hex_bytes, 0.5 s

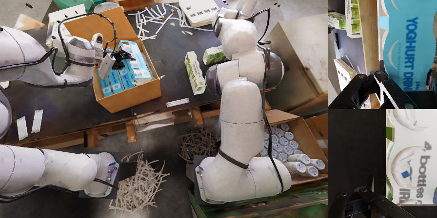R 393 764 695, 4 100 -4, -22 5 97, 88. L -203 618 514, 70 66 28, -61 75 -24, 53. Camera 825, -4 94 35, 100 4 0

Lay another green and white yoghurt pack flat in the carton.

8058078007F37FC807CFC8028EA94F800800800D95
